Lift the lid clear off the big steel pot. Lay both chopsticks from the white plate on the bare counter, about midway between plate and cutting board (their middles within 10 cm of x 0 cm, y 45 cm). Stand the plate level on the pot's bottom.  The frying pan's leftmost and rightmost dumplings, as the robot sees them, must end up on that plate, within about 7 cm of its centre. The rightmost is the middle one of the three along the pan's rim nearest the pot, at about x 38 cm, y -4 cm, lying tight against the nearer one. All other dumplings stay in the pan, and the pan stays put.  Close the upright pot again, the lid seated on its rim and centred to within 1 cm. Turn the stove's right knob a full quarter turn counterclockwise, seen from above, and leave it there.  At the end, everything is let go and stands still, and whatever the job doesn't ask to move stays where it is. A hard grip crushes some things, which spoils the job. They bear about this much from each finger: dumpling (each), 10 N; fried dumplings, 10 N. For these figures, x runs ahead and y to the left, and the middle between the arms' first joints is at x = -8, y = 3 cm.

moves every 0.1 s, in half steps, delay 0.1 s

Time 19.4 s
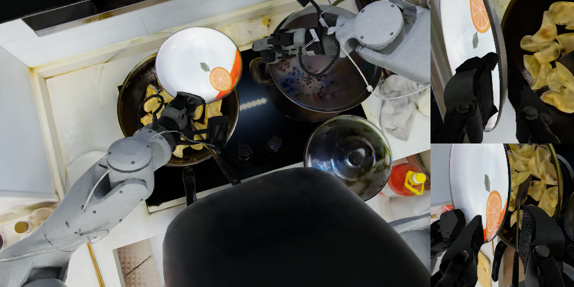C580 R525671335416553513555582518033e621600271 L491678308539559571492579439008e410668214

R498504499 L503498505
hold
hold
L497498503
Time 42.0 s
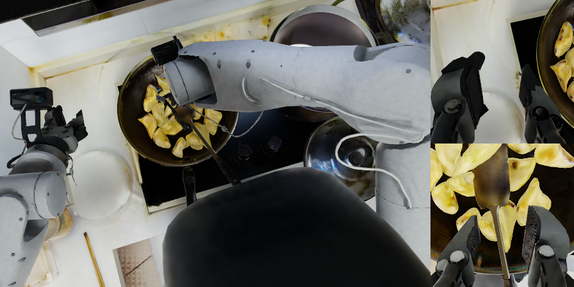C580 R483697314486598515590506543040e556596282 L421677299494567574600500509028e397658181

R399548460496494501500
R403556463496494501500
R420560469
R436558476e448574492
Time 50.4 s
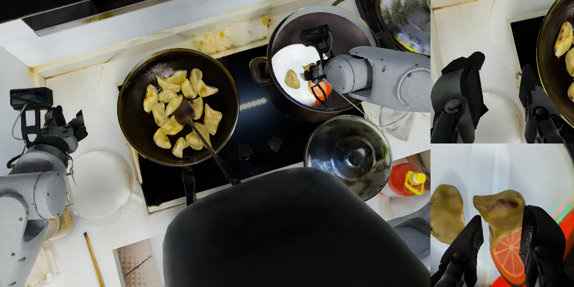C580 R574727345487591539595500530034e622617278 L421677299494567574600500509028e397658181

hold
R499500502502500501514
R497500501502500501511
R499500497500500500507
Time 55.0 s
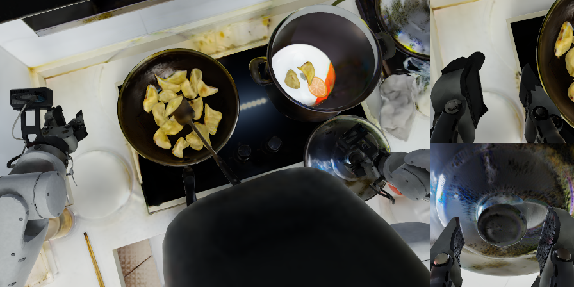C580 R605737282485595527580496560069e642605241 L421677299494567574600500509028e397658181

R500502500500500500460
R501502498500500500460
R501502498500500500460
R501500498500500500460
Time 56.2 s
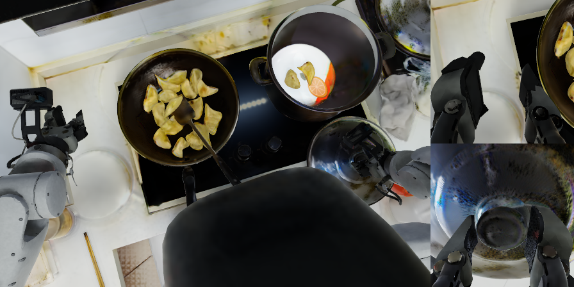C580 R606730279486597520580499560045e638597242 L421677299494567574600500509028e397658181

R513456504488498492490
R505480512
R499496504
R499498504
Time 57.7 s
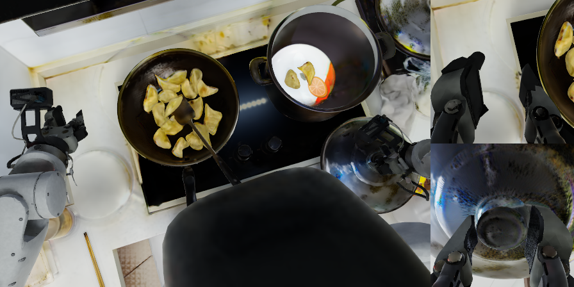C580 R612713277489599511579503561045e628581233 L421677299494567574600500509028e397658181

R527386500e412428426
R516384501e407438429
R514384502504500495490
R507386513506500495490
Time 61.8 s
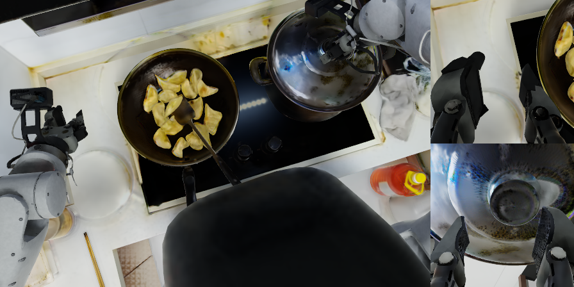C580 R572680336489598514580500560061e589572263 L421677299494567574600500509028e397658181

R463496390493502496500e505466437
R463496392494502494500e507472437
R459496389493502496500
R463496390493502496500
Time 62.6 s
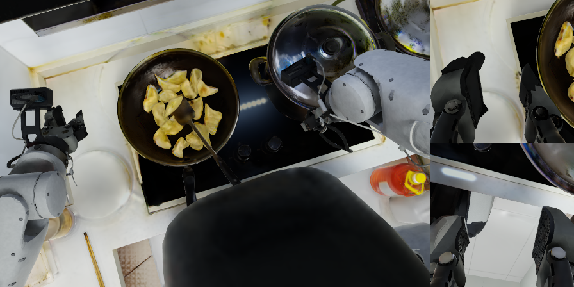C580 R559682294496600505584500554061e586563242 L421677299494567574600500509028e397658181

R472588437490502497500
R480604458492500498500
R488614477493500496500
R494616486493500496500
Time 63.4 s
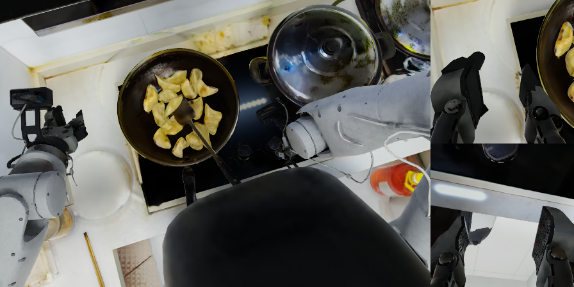C580 R552721285500600501586500551061e575581275 L421677299494567574600500509029e397658181

R494564498
R496548499
R496524501
R497510501e504512508
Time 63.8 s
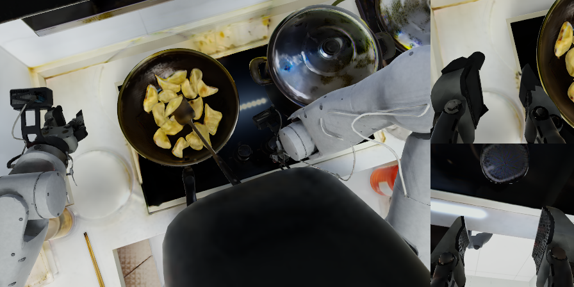C580 R552732284500600499586500551061e572592283 L421677299494567574600500509029e397658181

Re508504502
R496500501
hold
hold
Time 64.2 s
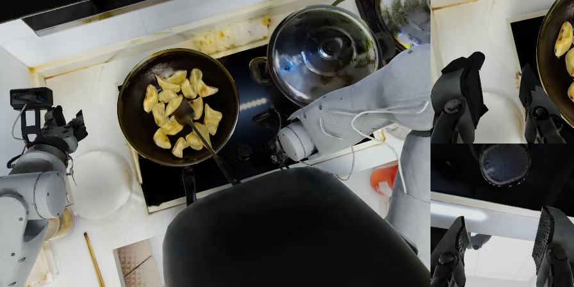C580 R552733284500600499586500551061e572594284 L421677299494567574600500509029e397658181

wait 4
R493516517
R487530527
R489526522
R491522516
R491522516
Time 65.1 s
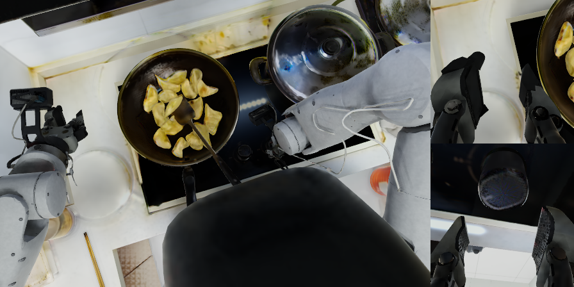C580 R550737289500600499586500551061e571598286 L421677299494567574600500509029e397658181

R491520516
R493516510
R493514508
R494514506
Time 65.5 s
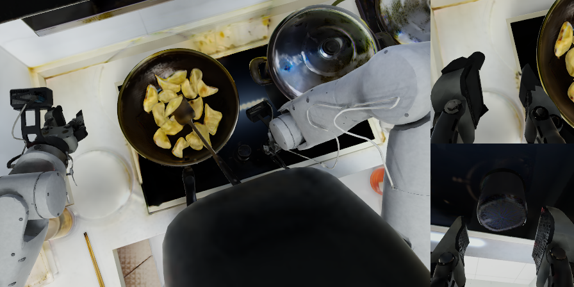C580 R548741292500600499586500551061e569601288 L421677299494567574600500509029e397658181

R496514505
R497514503
R497514501
R497510501e506512506
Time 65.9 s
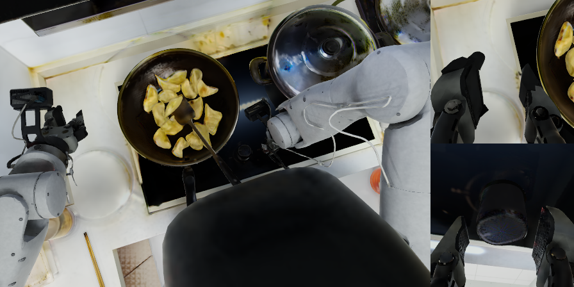C580 R548743293500600499586500551061e568603289 L421677299494567574600500509029e397658181

R498504499e507506504
R500500500500502500460
R500500500500502500460
R500500500500500500460
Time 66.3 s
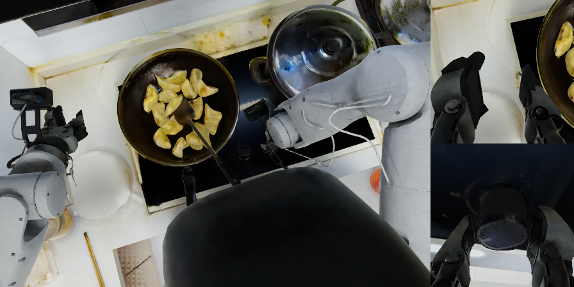C580 R547744293501600499586500551048e569605290 L421677299494567574600500509029e397658181

R498500499499500502460
R498500499500500500460
R500500500500500500460
R500500500500484500490
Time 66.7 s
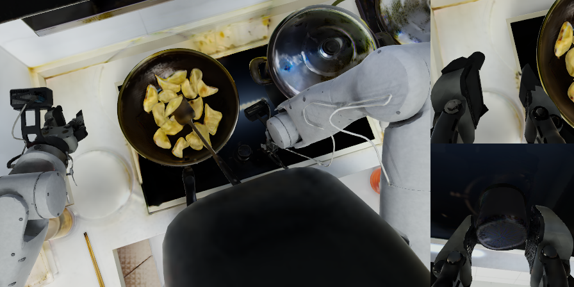C580 R547744293501600499586500551046e569604289 L421677299494567574600500509029e397658181

R500500500500468500490
R500500500500444500490
R500500500500428500490
R500500500500422500490e473494492
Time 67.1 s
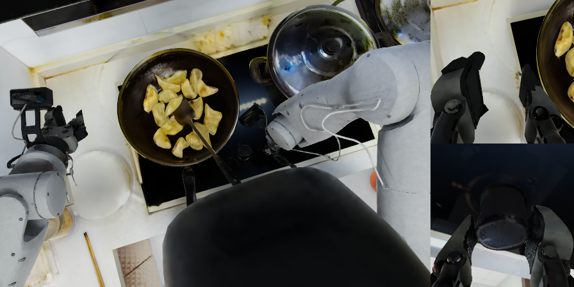C580 R547744293500600499568500574046e565604288 L421677299494567574600500509029e397658181

R500500500500422500490e477496493
R498500499500424500490
R498500499500422500490
R499500497500422500490
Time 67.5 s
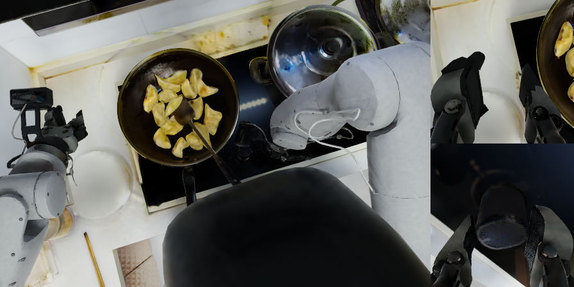C580 R547744293501600499517500599046e559603287 L421677299494567574600500509029e397658181

R499500497500422500490e480498492
R498500499500422500490e485498493
R499500497500424500490
R499500497500440500490
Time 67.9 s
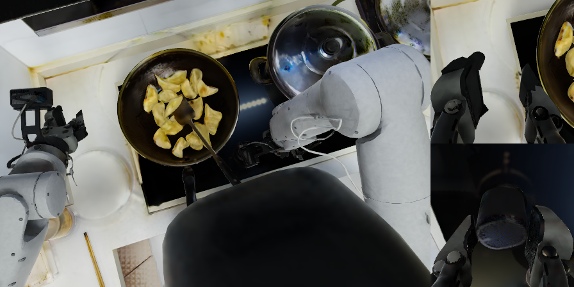C580 R547744293501600500461500592046e554602285 L421677299494567574600500509029e397658181

R499500497500454500490
R499500497500476500490e502500501
R499500497500494500490e510500503
hold
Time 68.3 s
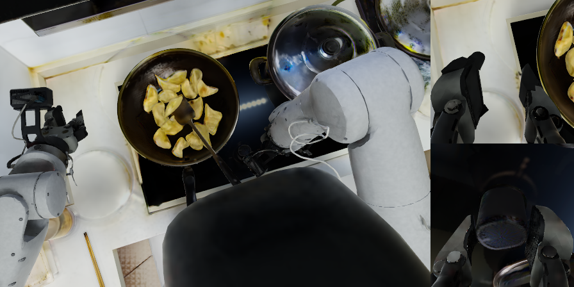C580 R547744293501600500438500579046e551602283 L421677299494567574600500509029e397658181

hold
hold
R499500497500500500517
R501500498500500500517
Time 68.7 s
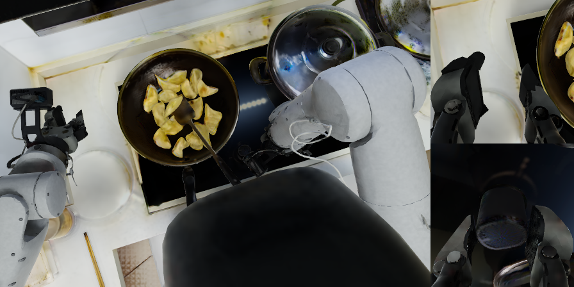C580 R547744293501600500438500579046e552602284 L421677299494567574600500509029e397658181

R501500498500500500515
hold
hold
hold
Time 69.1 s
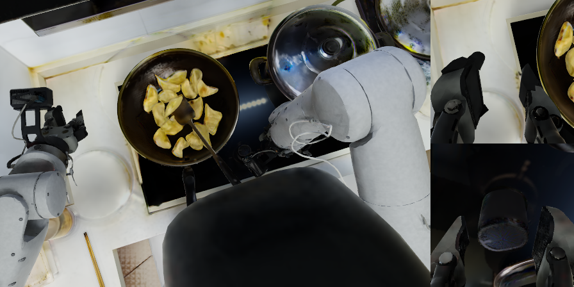C580 R547744293501600500438500579061e552601283 L421677299494567574600500509029e397658181

hold
R503482499
R503464497
R502436494
R499416491
R498406493e542416454
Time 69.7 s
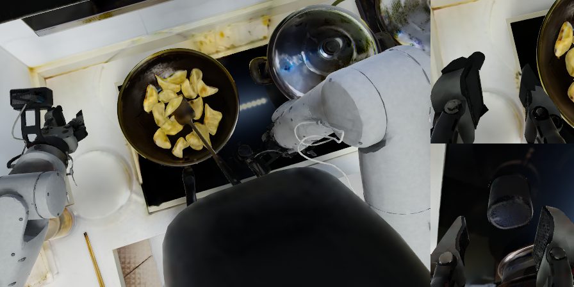C580 R548736291502600500438501579061e553594280 L421677299494567574600500509029e397658181

R498406493e551420451
R495442496
R495478503
hold
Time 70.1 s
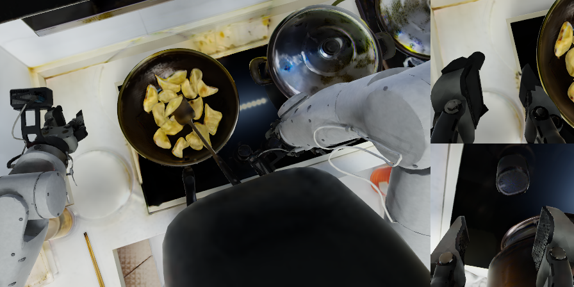C580 R548722290501600500439500579061e560582272 L421677299494567574600500509029e397658181

hold
hold
hold
hold
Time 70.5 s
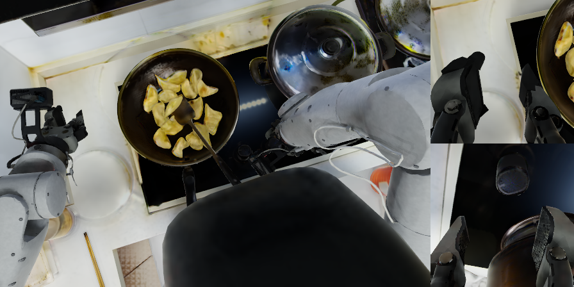C580 R548722290501600500438500579061e560582272 L421677299494567574600500509029e397658181

hold
hold
hold
hold
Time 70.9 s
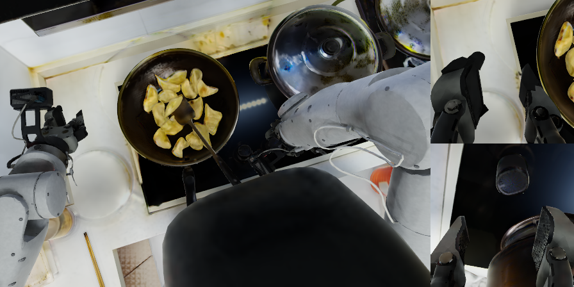C580 R548721290501600500438500579061e560582272 L421677299494567574600500509029e397658181

hold
hold
hold
hold
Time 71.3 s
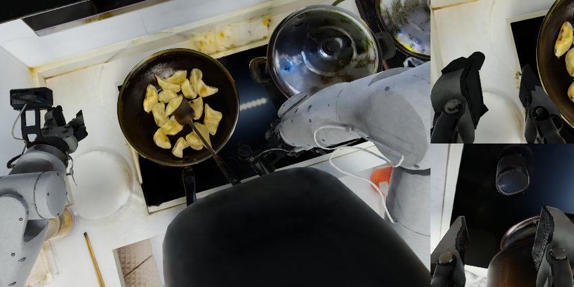C580 R548721290501600500438501579061e560582272 L421677299494567574600500509029e397658181

done
